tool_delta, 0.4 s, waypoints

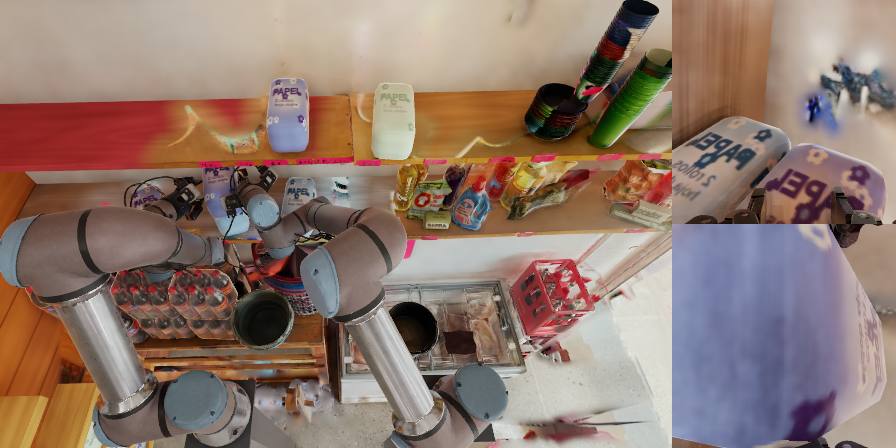R -318 932 810, -40 50 76, -11 -86 50, 0. L -445 929 782, 27 45 85, -12 -86 49, 48. Camera 1096, -1 82 57, 100 1 0

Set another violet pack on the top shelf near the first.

R515498469496494503500 L489504478499491506499
